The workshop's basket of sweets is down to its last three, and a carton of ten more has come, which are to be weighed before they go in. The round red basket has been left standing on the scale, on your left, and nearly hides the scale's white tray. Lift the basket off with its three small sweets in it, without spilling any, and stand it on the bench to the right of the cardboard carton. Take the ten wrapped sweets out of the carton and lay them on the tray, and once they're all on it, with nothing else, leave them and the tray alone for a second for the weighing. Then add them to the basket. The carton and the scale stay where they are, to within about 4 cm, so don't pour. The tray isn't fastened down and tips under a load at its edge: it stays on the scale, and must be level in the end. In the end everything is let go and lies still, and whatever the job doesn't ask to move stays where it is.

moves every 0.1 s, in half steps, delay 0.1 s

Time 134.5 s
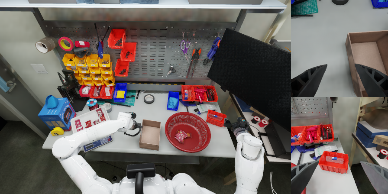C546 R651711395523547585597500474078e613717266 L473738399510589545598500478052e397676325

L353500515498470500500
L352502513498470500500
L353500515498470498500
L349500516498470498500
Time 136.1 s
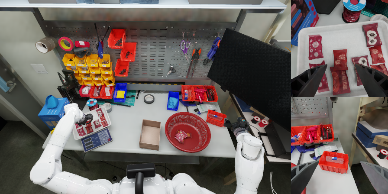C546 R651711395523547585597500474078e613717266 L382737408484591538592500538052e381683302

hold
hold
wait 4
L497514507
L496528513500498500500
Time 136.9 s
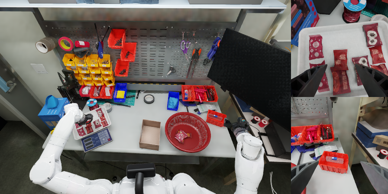C546 R651711395523547585597500474078e613717266 L382737409484591539592500538052e381683303

L492550515
L493564517500496500500
L493570509
L498566500
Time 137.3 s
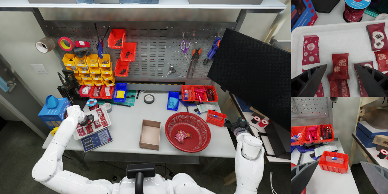C546 R651711395523547585597500474078e613717266 L381748413483590539591499541052e381685304

L499550496
L499538494
L499518496
L499508496
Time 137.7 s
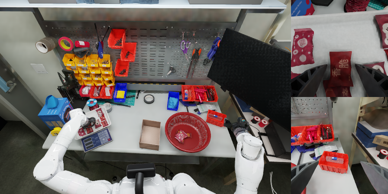C546 R651711395523547585597500474078e613717266 L381754413483590539591500541052e381687304

L499506496
L499506496
L499506496
L499506496
L499506496
L499506496
L499504496498500500460
L499502496498500500460
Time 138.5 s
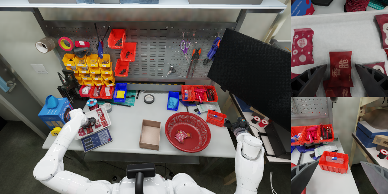C546 R651711395523547585597500474078e613717266 L381754413482590539591500541039e381687304

L502500498498500500461
L502500498500502500465
L502502498500502500465
L500502498500500500465
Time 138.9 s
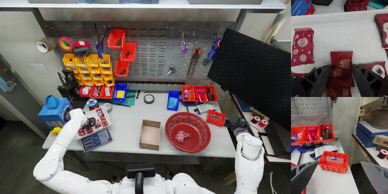C546 R651711395523547585597500474078e613717266 L381754413483590539591500540035e381687304

hold
hold
L501480496502500502490
L503458495
L519426495510504502490
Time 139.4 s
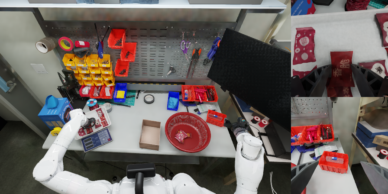C546 R651711395523547585597500474078e613717266 L381752411482591538591501541035e381687303

L536404494515508504490
L581416489514518502490
L615434486514526500490
L639466482510532496490
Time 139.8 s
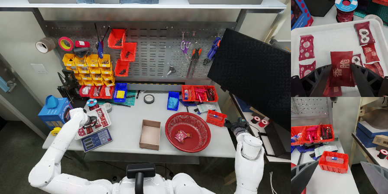C546 R651711395523547585597500474078e613717266 L396737408486587548595499530035e380685299

L643486482507534495490
L649498481507536495490
L651498480507536495490
L651498480505536495490
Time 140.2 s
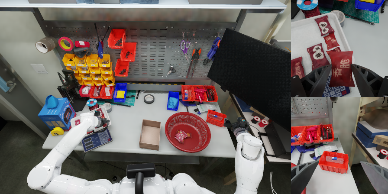C546 R651711395523547585597500474078e613717266 L425736404501585553600494506035e380684300

L651498480503534493490
L651500480503534493490
L650500478505536493490
L650500478505536495490e525498557
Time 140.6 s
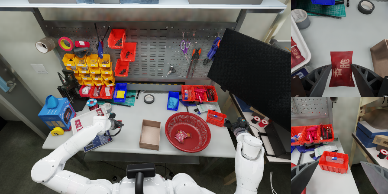C546 R651711395523547585597500474078e613717266 L455737400518583552598490482035e383682307

L650500478503534493490e533498566
L654502478501536492490
L650502478501536494490
L651500480503534493490
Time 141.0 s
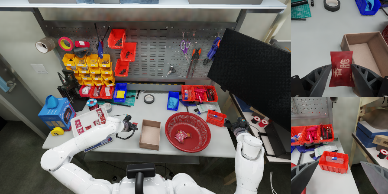C546 R651711395523547585597500474078e613717266 L485738395534582546590486458035e391681320

L650500478503534491490
L650500476501534492490
L650500478499534494490
L652500478499534494490
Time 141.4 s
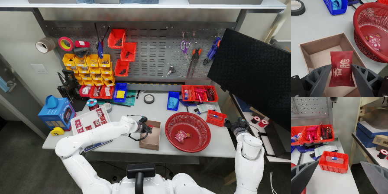C546 R651711395523547585597500474078e613717266 L515738391548579537576482438035e404681334

L650500478499534492490e593522566
L650500478499534492490e598524559
L652500478498534490490
L650502476497534492490
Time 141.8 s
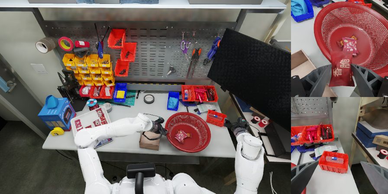C546 R651711395523547585597500474078e613717266 L545739386560577523558479421035e424684346

L648506477495532493490
L643518482497528492490
L633534483497526494490e625508509
L605566488497518496490e603512500
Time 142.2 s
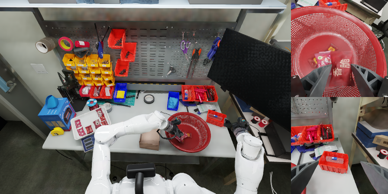C546 R651711395523547585597500474078e613717266 L573743381567574506538474411035e446689351

L579590500500510500490
L551600502
L538594500
L520572501
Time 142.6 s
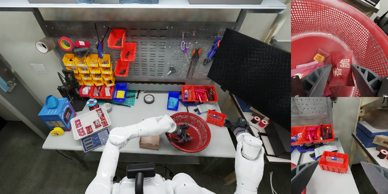C546 R651711395523547585597500474078e613717266 L585761381567574504534474410035e461695350

L510552498
L504524499
L502508500
L504496501
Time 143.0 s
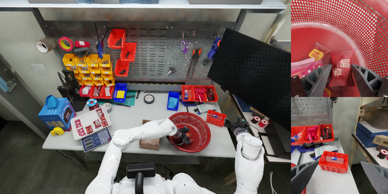C546 R651711395523547585597500474078e613717266 L586768381567574504534474410035e464699350

L502496502
L502496500
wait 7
L500500502500500500516
L500500500500500500516
L494482501500498500514
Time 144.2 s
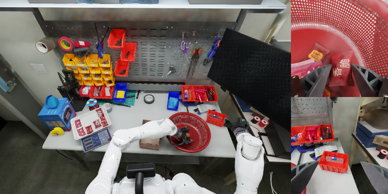C546 R651711395523547585597500474078e613717266 L587767381567574504534474410048e463698350

L490464500
L476434500
L465418499
L440404505502492502500
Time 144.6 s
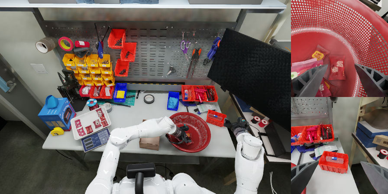C546 R651711395523547585597500474078e613717266 L582756381567574504535473410050e456693350

L418400505503486504500
L389418505503480504500e391436491
L374440508505474505500e381438480
L358474512506468509500
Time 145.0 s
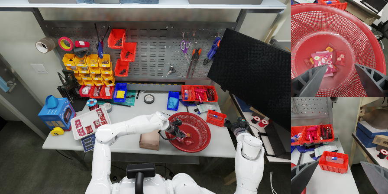C546 R651711395523547585597500474078e613717266 L562740383563576515549475416050e438683349

L360490508503468508500
L358500508501468508500
L356500508499466508500
L356500508499466508500
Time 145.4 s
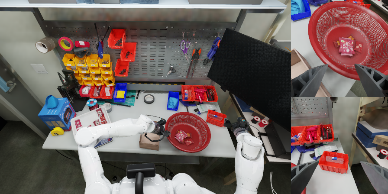C546 R651711395523547585597500474078e613717266 L533738385554579530569479431050e416677341

L358500510499466508500
L358500510499464508500
L358498510499464508500e425510437
L358498508497466509500e429518434
